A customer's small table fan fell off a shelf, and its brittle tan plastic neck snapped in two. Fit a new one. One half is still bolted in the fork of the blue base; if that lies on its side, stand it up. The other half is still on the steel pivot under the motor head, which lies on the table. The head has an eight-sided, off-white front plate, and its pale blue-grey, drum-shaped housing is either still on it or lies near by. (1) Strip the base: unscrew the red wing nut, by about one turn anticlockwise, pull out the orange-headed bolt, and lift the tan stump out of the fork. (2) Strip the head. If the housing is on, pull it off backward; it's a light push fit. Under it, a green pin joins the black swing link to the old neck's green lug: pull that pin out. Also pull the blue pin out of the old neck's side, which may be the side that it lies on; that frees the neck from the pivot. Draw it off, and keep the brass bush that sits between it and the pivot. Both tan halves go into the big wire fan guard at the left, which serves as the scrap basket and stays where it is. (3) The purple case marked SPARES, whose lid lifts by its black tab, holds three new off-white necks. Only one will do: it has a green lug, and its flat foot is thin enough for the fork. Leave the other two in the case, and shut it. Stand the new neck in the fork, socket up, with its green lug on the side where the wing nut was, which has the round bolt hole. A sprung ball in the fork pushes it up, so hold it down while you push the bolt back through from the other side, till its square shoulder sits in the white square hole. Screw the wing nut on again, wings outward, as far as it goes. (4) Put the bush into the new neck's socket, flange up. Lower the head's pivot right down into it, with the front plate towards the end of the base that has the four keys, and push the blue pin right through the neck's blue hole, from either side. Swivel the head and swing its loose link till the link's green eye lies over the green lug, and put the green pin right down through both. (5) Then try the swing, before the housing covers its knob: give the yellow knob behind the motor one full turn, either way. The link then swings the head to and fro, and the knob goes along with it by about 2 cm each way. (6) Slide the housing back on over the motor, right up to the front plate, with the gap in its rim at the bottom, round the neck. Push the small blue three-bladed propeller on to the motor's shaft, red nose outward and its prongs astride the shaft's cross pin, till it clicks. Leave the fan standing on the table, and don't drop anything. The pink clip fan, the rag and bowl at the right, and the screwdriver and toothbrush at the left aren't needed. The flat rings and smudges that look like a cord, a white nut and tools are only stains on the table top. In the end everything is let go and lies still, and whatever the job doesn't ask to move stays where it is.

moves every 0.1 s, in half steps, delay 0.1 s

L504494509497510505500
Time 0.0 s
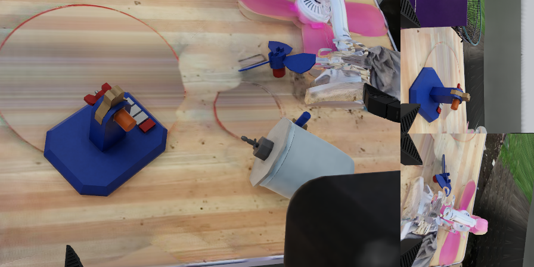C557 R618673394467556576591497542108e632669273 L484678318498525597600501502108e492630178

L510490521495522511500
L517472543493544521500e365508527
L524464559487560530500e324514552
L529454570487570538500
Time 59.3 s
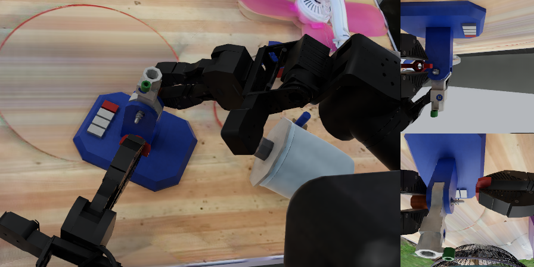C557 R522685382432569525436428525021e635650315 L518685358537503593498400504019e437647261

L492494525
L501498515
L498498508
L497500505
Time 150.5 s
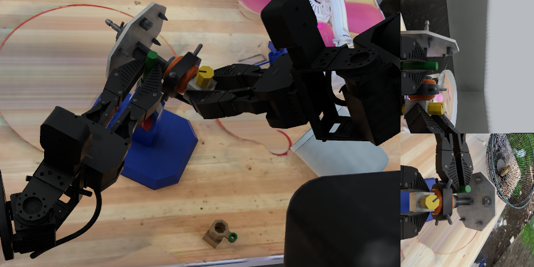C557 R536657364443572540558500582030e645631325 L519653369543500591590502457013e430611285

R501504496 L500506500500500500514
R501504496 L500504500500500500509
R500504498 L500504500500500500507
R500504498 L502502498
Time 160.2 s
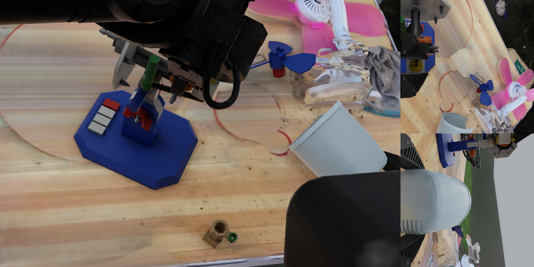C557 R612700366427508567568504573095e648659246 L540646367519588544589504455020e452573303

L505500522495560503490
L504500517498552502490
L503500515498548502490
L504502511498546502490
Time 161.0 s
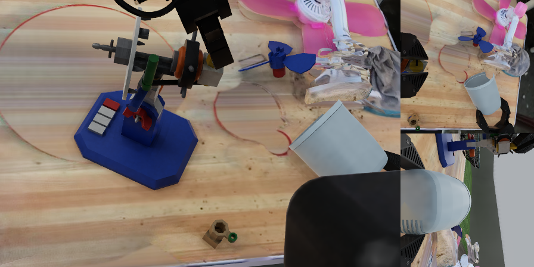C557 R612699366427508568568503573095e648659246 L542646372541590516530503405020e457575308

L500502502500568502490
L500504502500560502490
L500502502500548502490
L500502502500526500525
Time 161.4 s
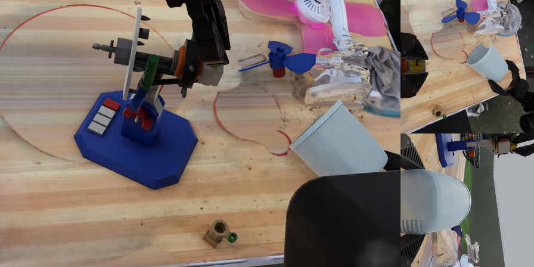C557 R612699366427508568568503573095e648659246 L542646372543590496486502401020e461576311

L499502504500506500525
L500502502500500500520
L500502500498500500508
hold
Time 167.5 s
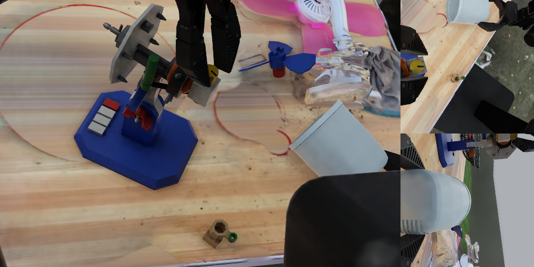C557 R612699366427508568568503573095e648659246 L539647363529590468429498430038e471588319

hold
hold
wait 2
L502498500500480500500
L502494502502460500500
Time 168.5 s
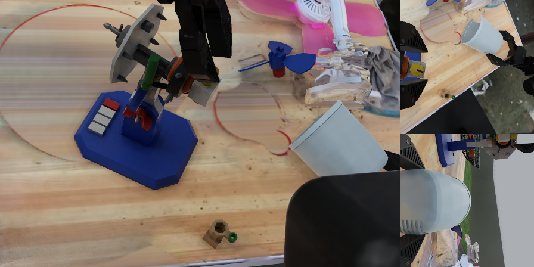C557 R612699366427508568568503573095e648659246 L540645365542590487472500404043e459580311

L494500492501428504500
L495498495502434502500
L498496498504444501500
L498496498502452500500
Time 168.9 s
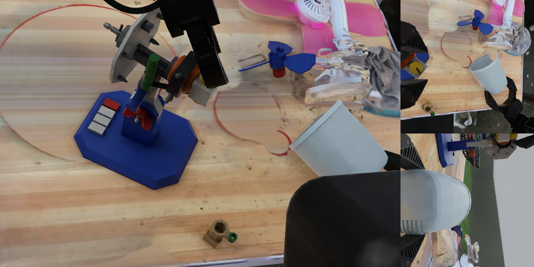C557 R612699366427508568568503573095e648659246 L540645365542590511524501403043e453576306

L498498500502456500500
L497498503502460500500
L495498503502460500500
L495500505502458500500
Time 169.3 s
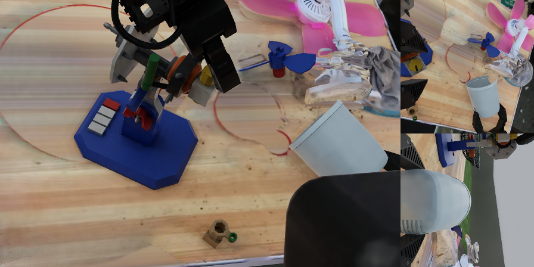C557 R612699366427508568568503573095e648659246 L540645365536590525553502415043e452577306

L493500505502452500500
L491502502502446500500
L489506502502438502500
L490508498502432502500
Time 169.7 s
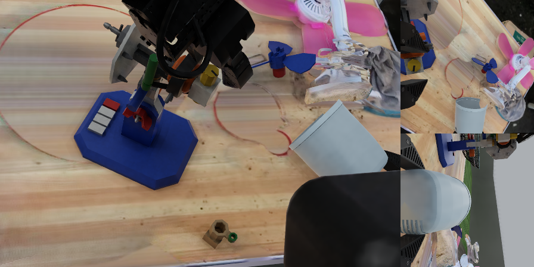C557 R612699366427508568568503573095e648659246 L540644366525589537581502441043e451576304

L493512494502432502500
L498516491502434502500
L500514492500448500500
L502514490500462500500
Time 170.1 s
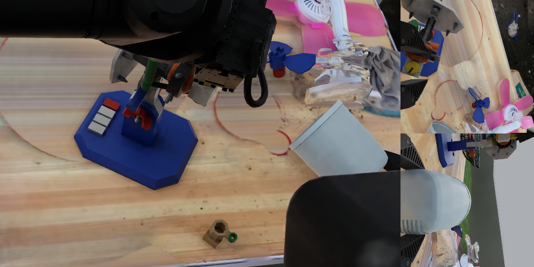C557 R612699366427508568568503573095e648659246 L538645367504589546599503487043e453575305

L499508496500480500500
L502506492
L498502498
hold
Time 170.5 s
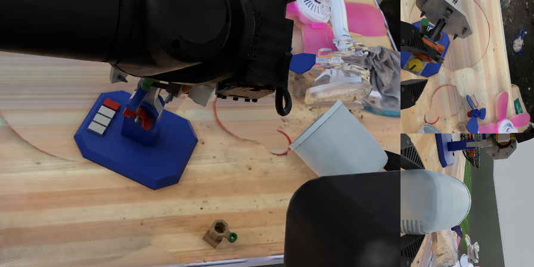C557 R612699366427508568568503573095e648659246 L538646366498589546600502500043e456575307

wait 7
L498502498502510502500
L497502495502518500500
L498500498502512500467
L498496500502502500467
L502498500500500500475
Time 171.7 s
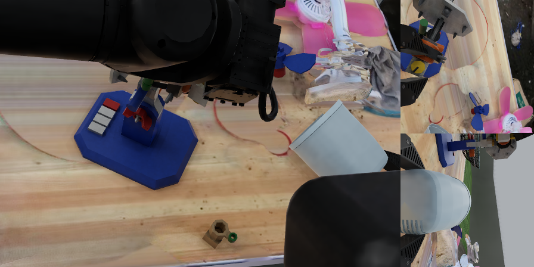C557 R612699366427508568568503573095e648659246 L538647365501589547600503493029e454575306

L502498500500502500490
L502498502500502500491
L502498500500500500491
L502498502500500500492
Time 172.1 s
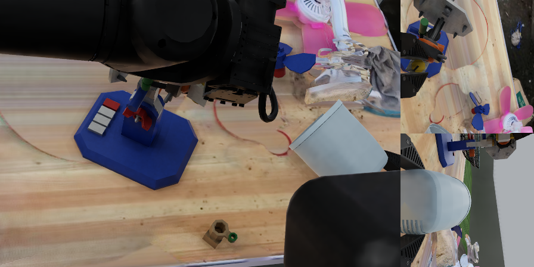C557 R612699366427508568568503573095e648659246 L538647365501589546600503492020e453575306

L500498498500520500490
L501498496500540500490
L497498495498560500490
L495498493498572502490
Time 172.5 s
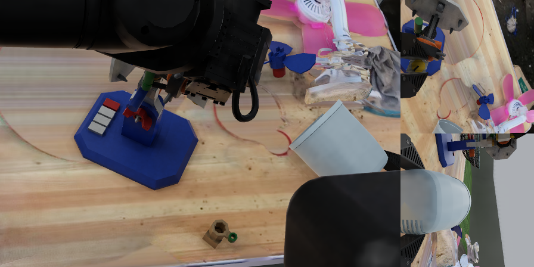C557 R612699366427508568568503573095e648659246 L538647364510589545596503472020e451575304

L494496492498572502490
L495496493498572502490
L497496495498562500490
L497496497498554500490
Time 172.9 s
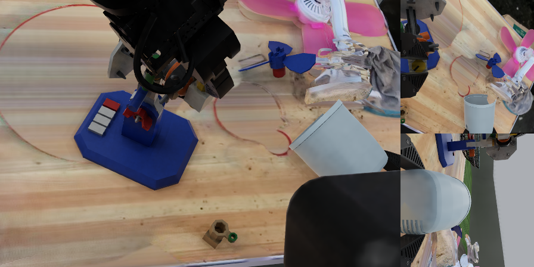C557 R612699366427508568568503573095e648659246 L537647362530589533568504427020e448576302

L498496498498548500490
L500496498498544502490
L500496498498546502490
L502496498500548500490
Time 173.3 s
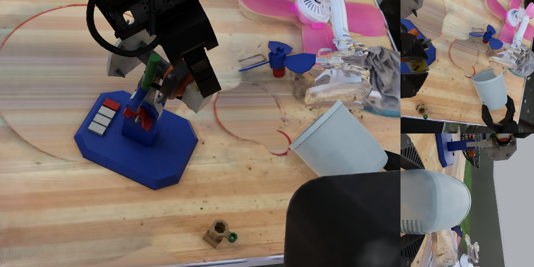C557 R612699366427508568568503573095e648659246 L537647361539590518537502407020e448579303

L504498499500556500490
L505498495498566500490
L506498499498574502490
L505498503498578502490
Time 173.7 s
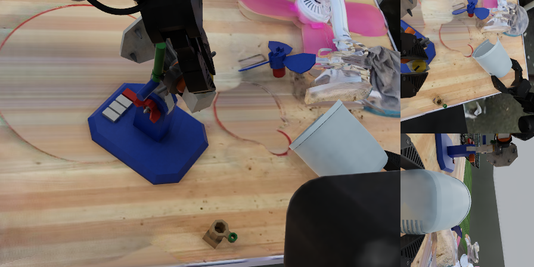C557 R612699366427508568568503573095e648659246 L537647361543590499494502400020e451580305

L506500510498578502490
L508500512498578502490
L509500516498574500490
L512500519498570500490
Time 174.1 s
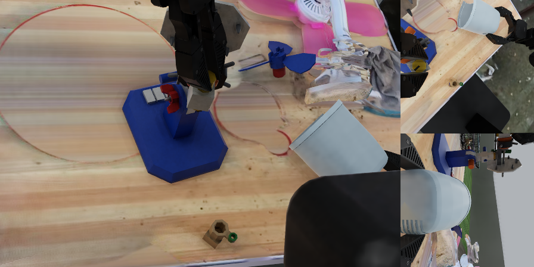C557 R612699366427508568568503573095e648659246 L538647361533591474440499420020e463585314

L512500517498554500490
L513500515498538500490
L506500510498518500525e553510512
L507502504500504498525e520496503
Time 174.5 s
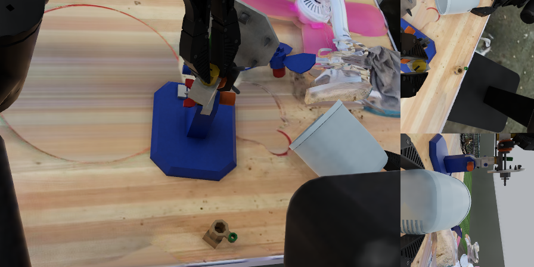C557 R612699366427508568568503573095e648659246 L539647364521591463416498446021e480592322

L502500502500500500521
L503500503500500500509
hold
hold
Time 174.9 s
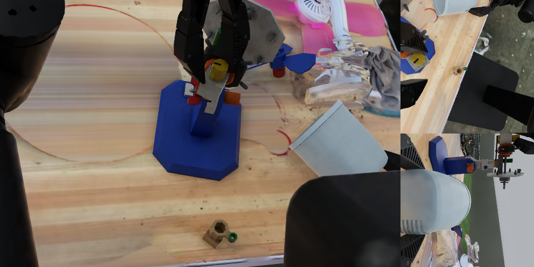C557 R612699366427508568568503573095e648659246 L539647364521590463415498447042e482592322

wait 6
L499494504
L501486506
L502474511502498500500
L501466513502496500500
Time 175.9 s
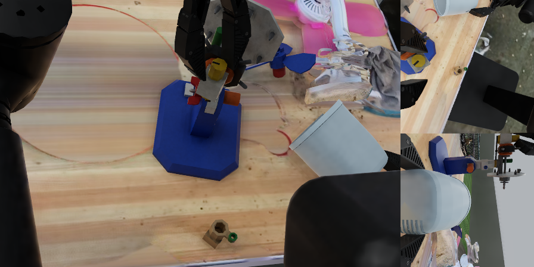C557 R612699366427508568568503573095e648659246 L540645365521590463415498447043e482591322

L507474506504466501500
L511486498505438503500
L501490486506428508500e403404447
L508492481506424508500e427406444
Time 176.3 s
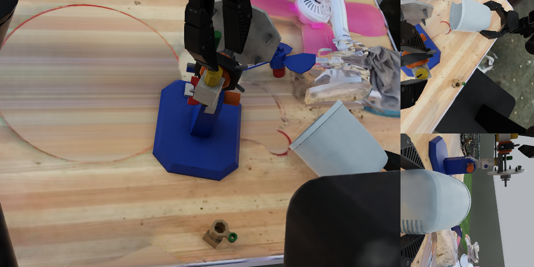C557 R612699366427508568568503573095e648659246 L542642367531591474436499423043e473583318

L497492485508418510500
L497488485509414506500
L497484485507414504500
L497482487508416502500
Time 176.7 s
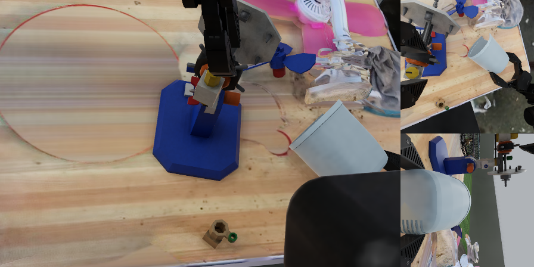C557 R612699366427508568568503573095e648659246 L543641366536593501495503400043e462569309

L501482494506428499500
L501486494504456499500
L500488498503454497500
L500492502503442495500
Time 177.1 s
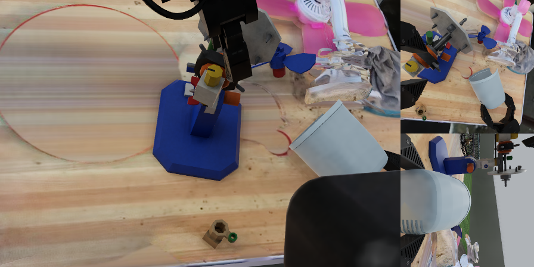C557 R612699366427508568568503573095e648659246 L543639365532593520540507408043e460567306

L495492503501454496500
L490494506501446496500
L491500510501426494500
L486512507501414494500
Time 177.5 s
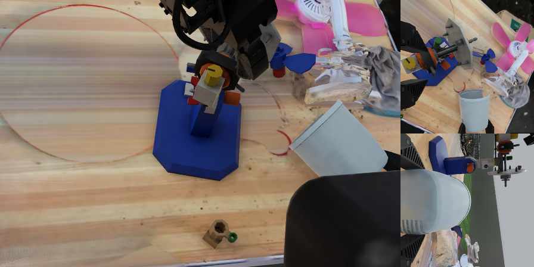C557 R612699366427508568568503573095e648659246 L544638366525591533573505432043e459566305

L485518503499426496500
L488518497499440496500
L497508497500468498500
L502504492500494500500
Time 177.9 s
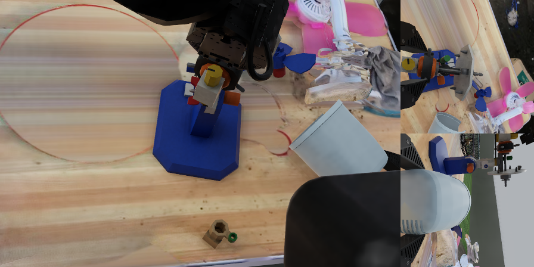C557 R612699366427508568568503573095e648659246 L542641368509590542597502475043e459563303

hold
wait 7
L493506494503496497500
L488510489506492493500
L487520487506492493500
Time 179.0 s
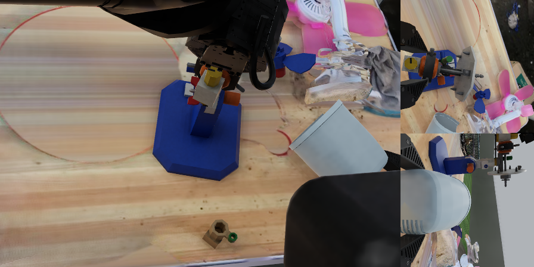C557 R612699366427508568568503573095e648659246 L541641367510589544597500478043e457563302

L490526490505494495500
L494528492e484530507
L499524496e491530510
L502514498498500500468
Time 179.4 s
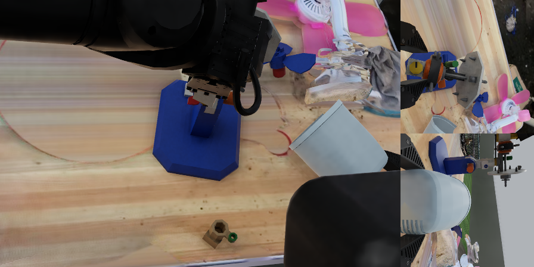C557 R612699366427508568568503573095e648659246 L539646366511588547598498481043e453567301

L502504500500500500468
L500498502500500500475
L500498502500500500490
L500498500500500500491
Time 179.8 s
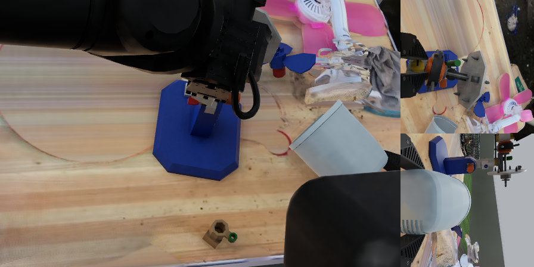C557 R612699366427508568568503573095e648659246 L539647365511588546598498481020e452569302

L502500500500500500491
L502500500500500500492
L502498500502520500490
L502498500502540500490
L497498503502560502490
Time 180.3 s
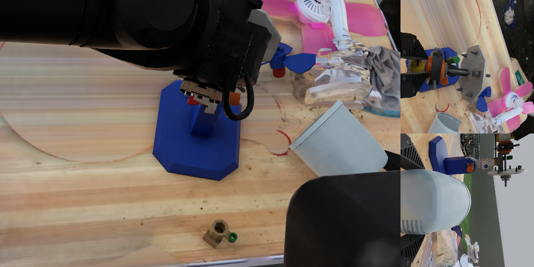C557 R612699366427508568568503573095e648659246 L540647365516588546595498470020e452569301

L499498504502572502490
L500498502500570502490
L504498501500564502490
L508498500502560500490
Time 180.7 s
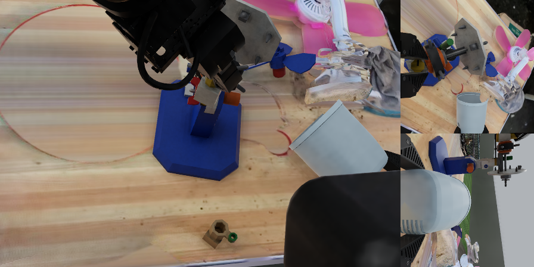C557 R612699366427508568568503573095e648659246 L540647365535588533569501427020e450570301

L513498497502558500490
L515498495502558500490
L519498496502560502490
L522498495500554502490
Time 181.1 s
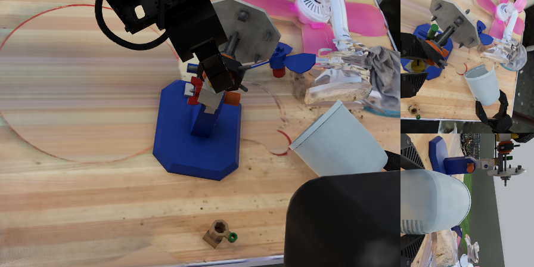C557 R612699366427508568568503573095e648659246 L542647364545588517531502405020e451573303

L519500496500548500490
L510500500500526500525
L504500501500506500525
L502498500500500500520
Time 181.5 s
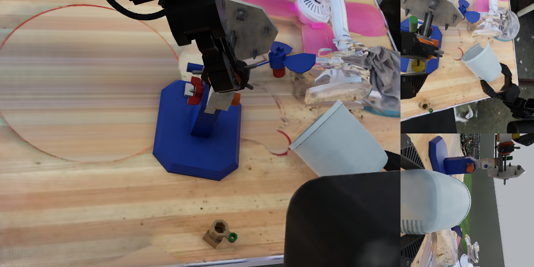C557 R612699366427508568568503573095e648659246 L545647363547588504504503400029e455573306

L502500502500500500508
hold
hold
hold
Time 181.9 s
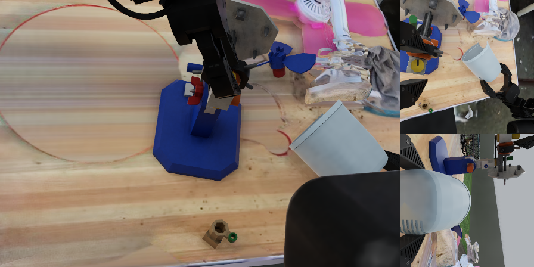C557 R612699366427508568568503573095e648659246 L545647363547588504504502400043e455573305

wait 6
L496486499
L492474498
L471456502
L454446504503500497500
L412476515505500495500
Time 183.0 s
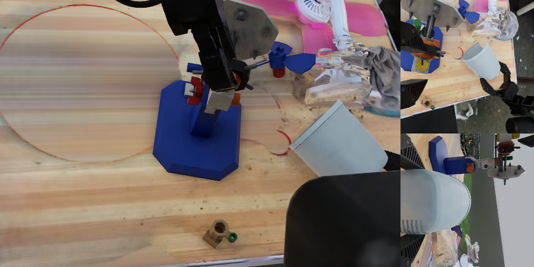C557 R612699366427508568568503573095e648659246 L542641363547588504504502400043e452572303

L380512516504502493500
L406538536500504484506
L455544553500508473506
L479526548496508470525
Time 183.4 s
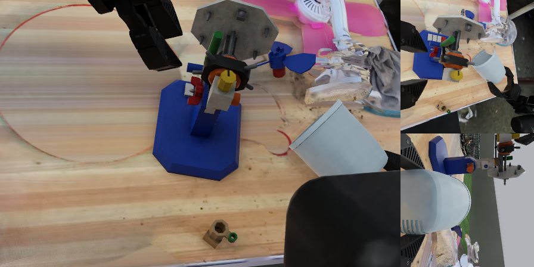C557 R612699366427508568568503573095e648659246 L525642368555583504500505400045e443577297

L479502538494504474522
L501522533497504477524
L520558527498504481514
L537606519493504484508
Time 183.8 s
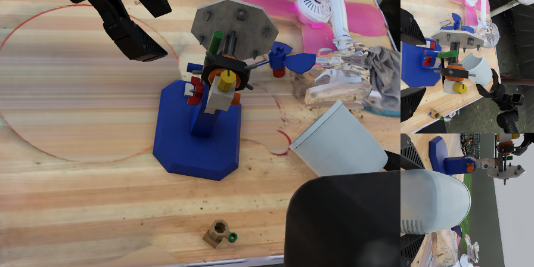C557 R612699366427508568568503573095e648659246 L523647376569572500496504400071e444588302

L545624518495502487500
L550638515495502487500
L547634517495502487500
L543628518494500488500
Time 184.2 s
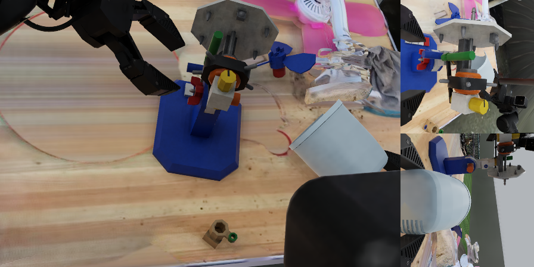C557 R612699366427508568568503573095e648659246 L533670380576565496493502400076e452604310

L540618515494500488500
L528582513497500493500
L516556510499498496500
L504520509e523532499
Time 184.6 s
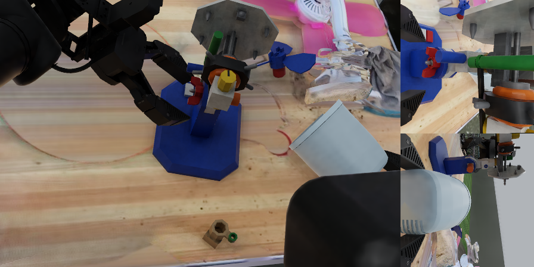C557 R612699366427508568568503573095e648659246 L540691382580560493491500400076e466621315

L502508502
L501494504
L497496503
hold
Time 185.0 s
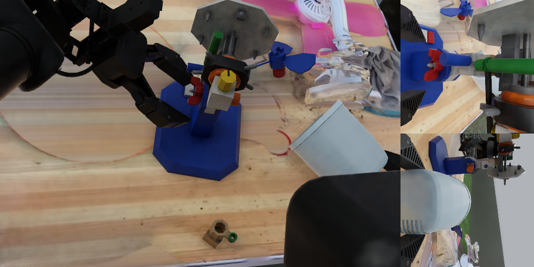C557 R612699366427508568568503573095e648659246 L541692382581559494492500400076e468624315

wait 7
L513510499
L527520498
L542530495
L548534495
L538528494
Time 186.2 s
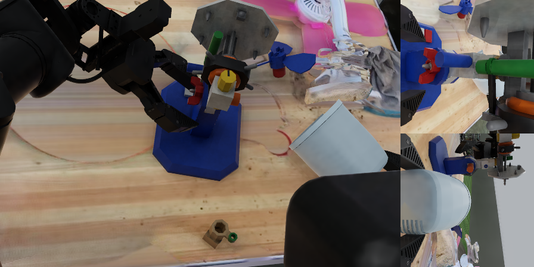C557 R612699366427508568568503573095e648659246 L546696382581559494493500400076e472626315

L530520496
L512510501500500500462
L506504499500502500462
L502500500500502500469
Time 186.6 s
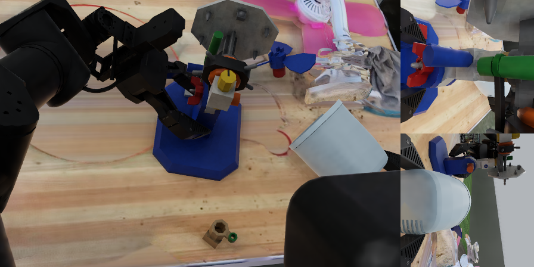C557 R612699366427508568568503573095e648659246 L550700382581559493492499400061e476629315

L504500499500500498487
L504500499500500498487
L506498499500500500487
L504500499
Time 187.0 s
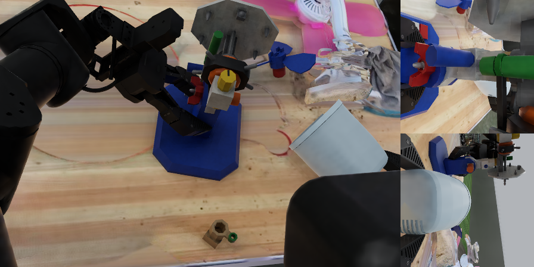C557 R612699366427508568568503573095e648659246 L550700382581559493492500400052e477630315

L504500499
L504500499
L504500499
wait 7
L502496498
L500492498
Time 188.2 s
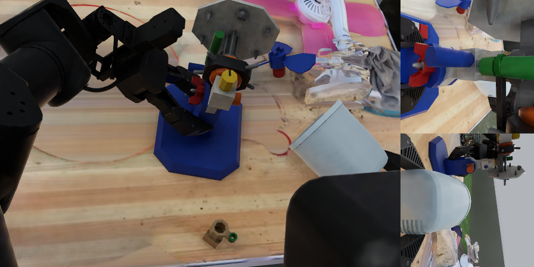C557 R612699366427508568568503573095e648659246 L551700382581559493492499400052e476629315

L493490496500492498490
L482488496500482498490
L468488495500470500490
L463488493500462500490
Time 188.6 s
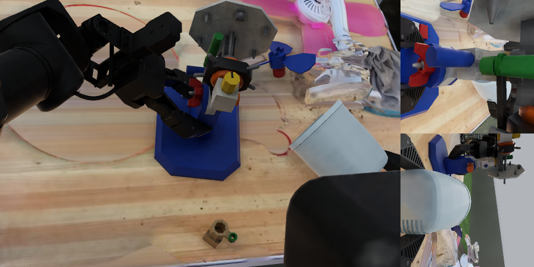C557 R612699366427508568568503573095e648659246 L549700382581559501502500400052e467626313

L459488489500458498490
L460490485500456498490
L460488485500456498490
L460490485500456498490
